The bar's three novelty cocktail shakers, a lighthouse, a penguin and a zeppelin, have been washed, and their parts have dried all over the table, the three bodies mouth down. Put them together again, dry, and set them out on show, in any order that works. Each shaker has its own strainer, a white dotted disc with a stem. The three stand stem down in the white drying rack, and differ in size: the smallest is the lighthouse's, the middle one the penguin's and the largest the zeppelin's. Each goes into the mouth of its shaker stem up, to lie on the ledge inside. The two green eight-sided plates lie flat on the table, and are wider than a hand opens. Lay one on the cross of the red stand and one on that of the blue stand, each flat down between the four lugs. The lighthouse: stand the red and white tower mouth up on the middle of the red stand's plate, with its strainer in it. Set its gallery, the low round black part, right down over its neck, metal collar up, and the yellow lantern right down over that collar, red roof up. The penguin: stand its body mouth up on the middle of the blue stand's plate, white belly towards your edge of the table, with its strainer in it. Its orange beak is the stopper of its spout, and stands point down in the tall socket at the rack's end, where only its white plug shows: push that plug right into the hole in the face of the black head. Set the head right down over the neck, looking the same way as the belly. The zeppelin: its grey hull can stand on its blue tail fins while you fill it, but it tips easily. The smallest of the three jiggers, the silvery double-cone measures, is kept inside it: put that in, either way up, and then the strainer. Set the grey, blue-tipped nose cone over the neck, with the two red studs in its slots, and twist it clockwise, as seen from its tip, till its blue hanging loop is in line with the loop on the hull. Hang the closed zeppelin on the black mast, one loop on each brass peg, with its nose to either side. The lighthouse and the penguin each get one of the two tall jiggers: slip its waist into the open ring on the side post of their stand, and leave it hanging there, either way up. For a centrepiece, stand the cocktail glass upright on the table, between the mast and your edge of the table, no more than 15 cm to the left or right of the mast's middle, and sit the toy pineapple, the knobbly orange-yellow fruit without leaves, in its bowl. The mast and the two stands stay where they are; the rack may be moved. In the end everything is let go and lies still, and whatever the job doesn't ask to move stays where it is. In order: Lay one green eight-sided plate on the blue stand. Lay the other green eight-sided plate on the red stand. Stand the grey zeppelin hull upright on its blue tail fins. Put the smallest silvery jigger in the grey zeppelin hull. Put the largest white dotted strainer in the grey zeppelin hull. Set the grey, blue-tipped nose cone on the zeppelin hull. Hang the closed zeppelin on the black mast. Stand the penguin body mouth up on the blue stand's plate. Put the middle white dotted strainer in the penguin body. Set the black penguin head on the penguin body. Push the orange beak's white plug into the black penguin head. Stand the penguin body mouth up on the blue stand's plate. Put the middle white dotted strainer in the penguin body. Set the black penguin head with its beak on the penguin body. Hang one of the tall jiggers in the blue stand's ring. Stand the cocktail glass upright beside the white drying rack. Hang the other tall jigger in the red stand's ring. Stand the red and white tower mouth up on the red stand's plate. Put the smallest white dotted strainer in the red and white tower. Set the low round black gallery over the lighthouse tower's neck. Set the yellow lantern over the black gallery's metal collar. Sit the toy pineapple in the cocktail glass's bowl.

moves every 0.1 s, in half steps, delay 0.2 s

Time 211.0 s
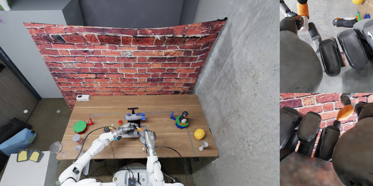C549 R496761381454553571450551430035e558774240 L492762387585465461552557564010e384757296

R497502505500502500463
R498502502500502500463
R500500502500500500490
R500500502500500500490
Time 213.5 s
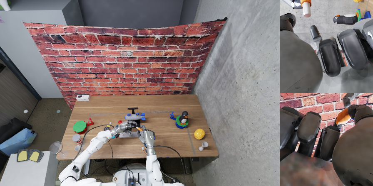C549 R496761382455553572449551430014e557775242 L485761392585465461553557563030e385755300

L534488542496512507500
L574478540493518515500
L592476539492522521500
L601468537493522525500
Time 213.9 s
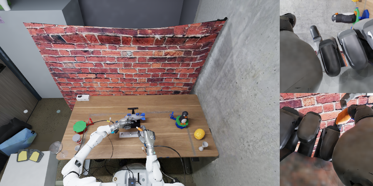C549 R496761382455553572449551430014e557775242 L490761400584468456553563557030e389752311

L599468535494520527500
L574472527497514524500
L553478519500510518500
L524492511500504510500
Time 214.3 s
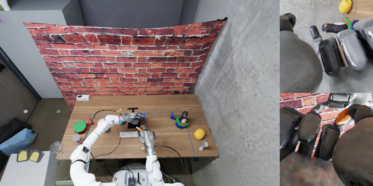C549 R496761382455553572449551430014e557775242 L507756406582479447549573547030e398745326

L510498502
hold
hold
hold
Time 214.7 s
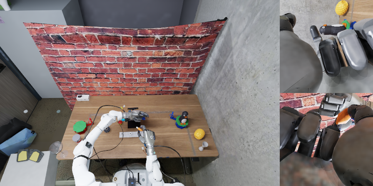C549 R496761382455553572449551430014e559775243 L512754407582484444546576546030e402740332

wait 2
R496492501502500502490e510502510
R489478502505498505490e538504536
R484470501507496507490e570500565
R485478501505496505490e592492588
R494500499500498498490e595482593
R504516499498500489490e581474582
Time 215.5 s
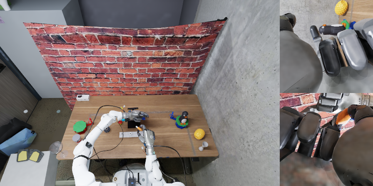C549 R495759382452549572447549431014e568774251 L512754407582484444546576546030e402740332

R506516499498500489490e552478554
Re523490525
R498496500
R498496500
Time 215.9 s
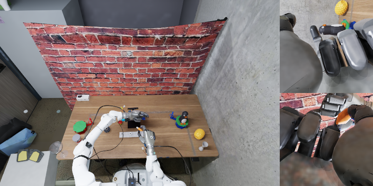C549 R496762382455553572449551431014e580771263 L512754407582484444546576546030e402740332

hold
hold
R520502510500506498490
R541508519501512496490
R575514534502520492490
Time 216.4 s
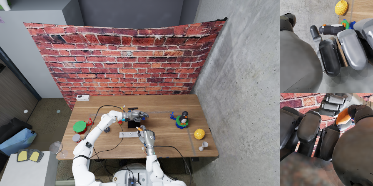C549 R497762382456553572449551431014e581770263 L512754407582484444546576546031e402740332

R598522542500524490490
R609522545500528490490
R612522541500528490490
R611520537498528489490
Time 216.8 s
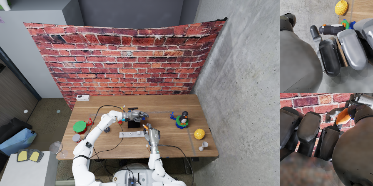C549 R514765390471555579442555440014e582770263 L512754407582484444546576546031e402740332

R613520537498528487490
R614518533500526490490
R616518532498526491490
R617518528498526491490
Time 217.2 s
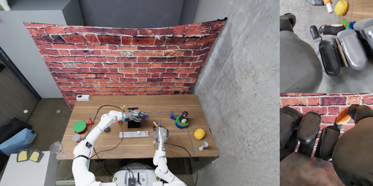C549 R536769397490557582436559451014e583769263 L512754407582484444546576546031e402740332

R615516526498526491490
R618516520498526491490
R619514518498526491490
R621514517497526493490
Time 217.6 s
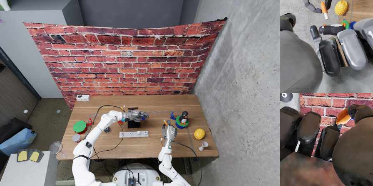C549 R558772402508558581432563462014e584769264 L512754407582484444546576546031e402740332

R619514516497526495490
R622510515497526495490
R620510512497524495490
R612510513496522497490
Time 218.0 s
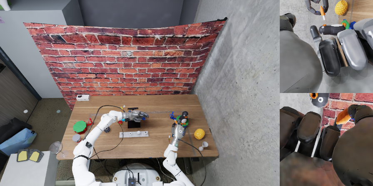C549 R581775405524560577429565472014e584768265 L512754407582484444546576546031e402740332

R602510513496522499490
R571508521498516500490
R543508529500508500490
R519508528
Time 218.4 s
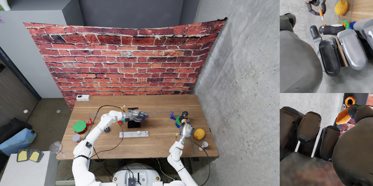C549 R599777407534561571427565480014e584768269 L512754407582484444546576546031e402740332

R507506524
R499504514
R499504506
hold
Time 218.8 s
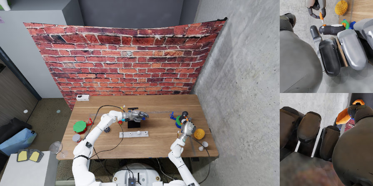C549 R603779412536561571426565482014e584769273 L512754407582484444546576546031e402740332

hold
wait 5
R501500504500500502490
R502502509499500506490
R502502511
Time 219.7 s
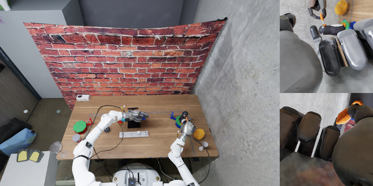C549 R603779413536561571426565481014e583769274 L512754407582484444546576545031e402740332

R502500509
R502500509
R500502508
R500502510
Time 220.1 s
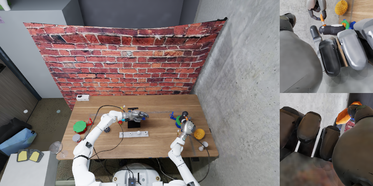C549 R603780414534562570425563481014e583769275 L512754407582484444546576545031e402740332

R500504510
R500504510
R498504510
R498506508
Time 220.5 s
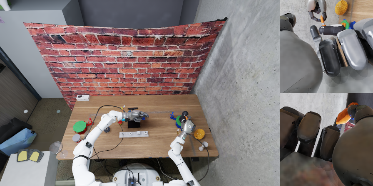C549 R603780416535562571425563482014e582769277 L512754407582484444546576545031e402740332

R497506504
R498508500
R498508498
R498508498
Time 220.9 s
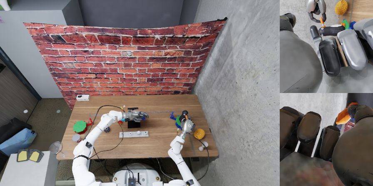C549 R603780417535562571425563482014e582769278 L512754407582484444546576545031e402740332

R498508498
R498508498
R498508498
R498506500
R498506500
R498506500
R498506500
R498504500
R500504500
R500504500
R500504500
R500504500
R500504500
R500504500
R499504496
R500502492
R500502488
R504500489
R505496487
R505492487
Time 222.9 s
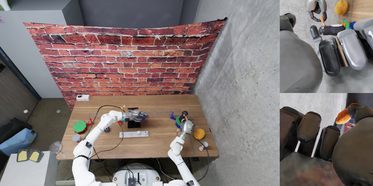C549 R603780416534562570425563481014e582769276 L512754407582484444546576545031e402740332

R505490487
R505488487
R507488487
R507486487
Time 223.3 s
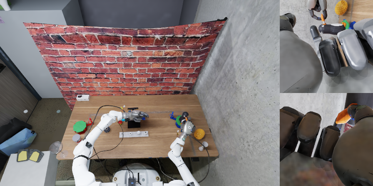C549 R602780413534563570424562480014e583769274 L512754407582484444546576545031e402740332

R507488493
R507488497
R506488499
R508488500
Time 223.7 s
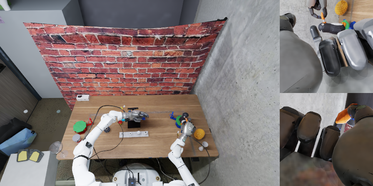C549 R602780412533563570424562480014e583769272 L512754407582484444546576545031e402740332

R508486500
R506486499
R506488501
R504490501
R502490502
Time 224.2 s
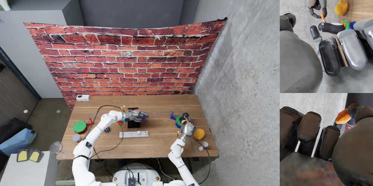C549 R603780411534563570424562480014e584769272 L512754407582484444546576545031e402740332

R502492502
R500494502
R500496502
hold
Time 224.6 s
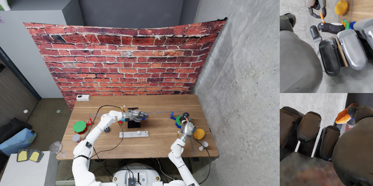C549 R603779411534563570424563481014e584769272 L512754407582484444546576545031e402740332

hold
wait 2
R505500497497498505490
R510502492496496511490
R513502488495496513490
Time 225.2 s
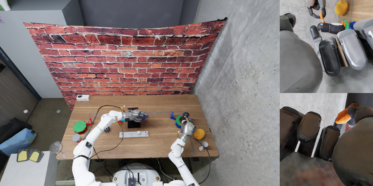C549 R603779412533563570424562480014e584768272 L512754407582484444546576545031e402740332

R513504488495496513490
R510502492498498508490
R505502495
R500504498
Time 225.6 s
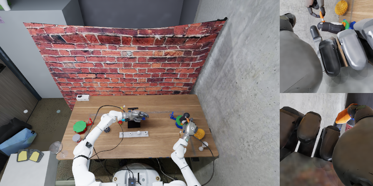C549 R605779410526567570420555477014e586767269 L512754407582484444546576545031e402740332

R500504498
R500504498
R500504498
R500504498
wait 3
R505494495499496506490
R510484492500492512490
R526474491498486518490
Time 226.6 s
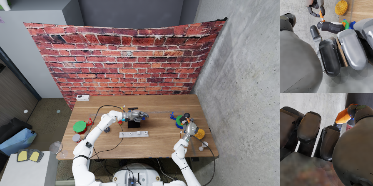C549 R605779410523568570419553476014e588766267 L512754407582484444546576545031e402740332

R538470493497482524490
R547470491495482524490
R544474493493482523490
R542486494489482522490
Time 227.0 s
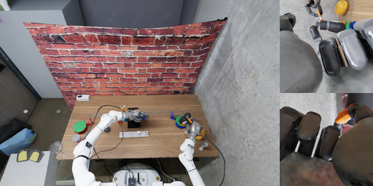C549 R610776408502573569414537464014e593761261 L512754407582484444546576545031e402740332

R544496495489482522490
R536508495489482522490
R531516496487480522490
R515518505491486514490
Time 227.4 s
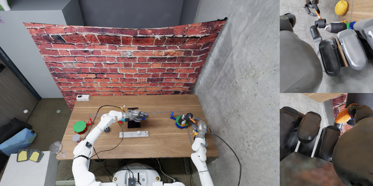C549 R616776408479576561416518449014e598755258 L512754407582484444546576545031e402740332

R507514514494492507490
R490514518497496504490
R486512518
R487510512
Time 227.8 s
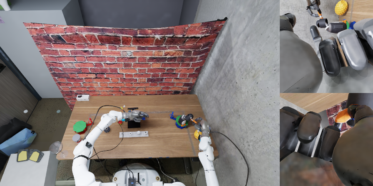C549 R618778409469577556419509443014e600753260 L512754407582484444546576545031e402740332

R495506505
R498506502
R498504500
R498504500
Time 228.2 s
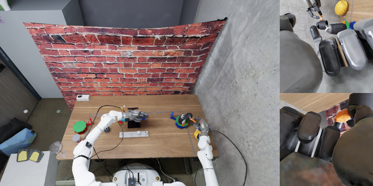C549 R616779411469577556419509442014e600753262 L512754407582484444546576545031e402740332

R498504500
R498504500
R498504500
R498504500
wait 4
R503492496501504494490
R505484495502508490490
R502476492506516483490
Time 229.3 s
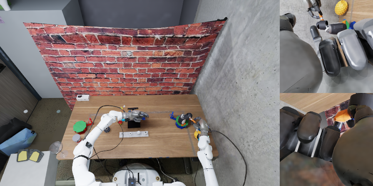C549 R617780410471578556418510443014e600753261 L512754407582484444546576545031e402740332

R500472490507524475490
R485478483507524477490
R477482481508524479490
R476492479508528481490
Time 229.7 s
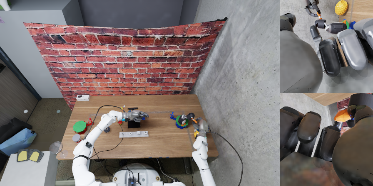C549 R618776408492579561413524457014e598756261 L512754407582484444546576545031e402740332

R472502478508528481490
R472512498505520487490
R476520518502514492490
R485518525500506498490
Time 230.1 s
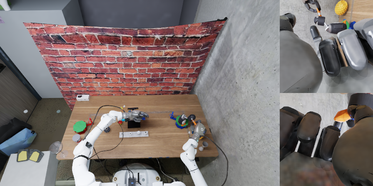C549 R615776404515576564411539476014e593761263 L512754407582484444546576545031e402740332

R489512524
R497504514
R499500506
hold
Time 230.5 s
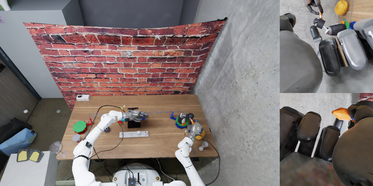C549 R614779407518575563411540478013e590764269 L512754407582484444546576545031e402740332

hold
R495498497504494493490
R489498494506488483490
R486496489506480469490
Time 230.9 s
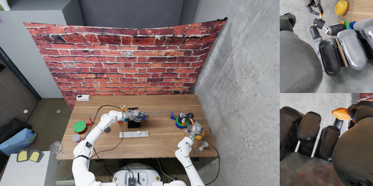C549 R613779408518574564412541477013e591763267 L512754407582484444546576545031e402740332

R482496490504474460490
R480500490499474455490
R479504492495478452490
R476512495494478452490
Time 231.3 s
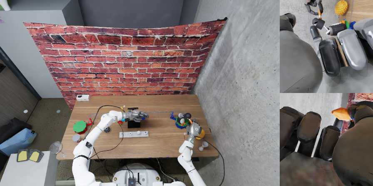C549 R609776407526566571430563466013e596758263 L512754407582484444546576545031e402740332

R476516499491480453490
R480516498490482451490
R482514498490484451490
R485506501490488449490
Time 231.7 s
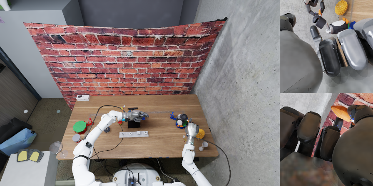C549 R604778406537558572461580455013e603749263 L512754407582484444546576545031e402740332

R487502503490490449490
R491500502492498449490
R498506500490506451490
R511508494491522474490
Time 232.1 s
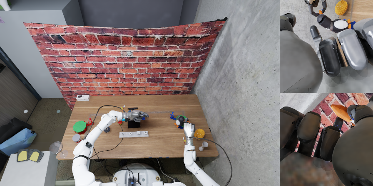C549 R602777407553545572496586449013e607743268 L512754407582484444546576545031e402740332

R524500491495536493490
R526490493503540515491
R525482497509540528491e458566514
R525482499511536535491e449570508
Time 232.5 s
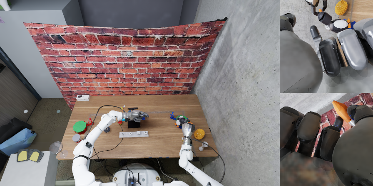C549 R607779404571544555491583445013e604747273 L512754407582484444546576545031e402740332

R529486498514534540491
R528486502514532540491
R519484508513528537491
R511486518512520529491e446548524
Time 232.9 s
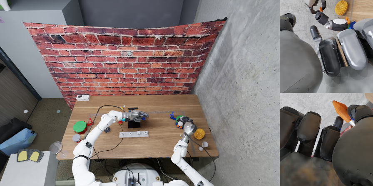C549 R611779403569561540457579456013e595758276 L512754407582484444546576545031e402740332

R505490526510514520491e439550518
R506502522505510513491
R505498524503504505491
R503494517
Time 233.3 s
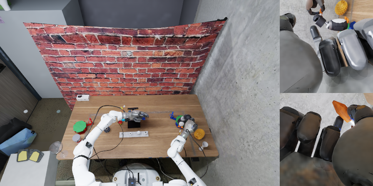C549 R612780406563569536440572465013e587766280 L512754407582484444546576545031e402740332

R503494507e484512499
R502494502e487510495
R504496499
R504494499
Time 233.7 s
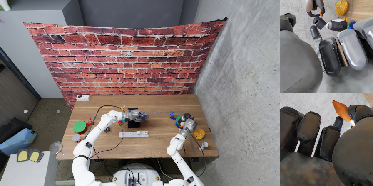C549 R612779409562569536440572465013e584767282 L512754407582484444546576545031e402740332

R504494499
R504494501
R502496500
hold
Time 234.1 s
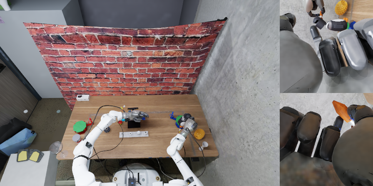C549 R613779408563569536440572466013e584768282 L512754407582484444546576545031e402740332

hold
hold
R477502503498492498491 L491500502505494503500
R454506507499484496491 L483500505509490504500
R416510511497472493491e490512467 L462508498517482506500
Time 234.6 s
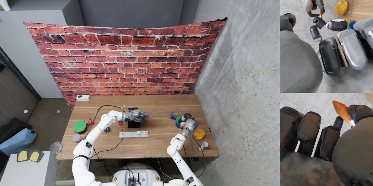C549 R612779409562569537441573465013e584768280 L512755408583485446545576547031e400741330

R393514515497464493491e491510463 L448516494521474508500
R384516509501464496491 L443524480522474511500
R385510503502468498491 L445522470524476511500
R378510500504468503491 L448526467526478511500
